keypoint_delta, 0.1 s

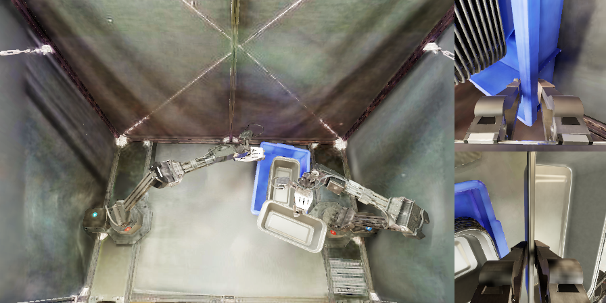R 277 1017 233, -18 86 -47, -34 -51 -79, 7. L 171 1161 539, 63 74 22, -77 61 18, 16. Camera 1239, 0 90 44, 100 -1 0

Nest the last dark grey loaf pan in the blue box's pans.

R520485519467497511463503528 L501498500512490498488509504
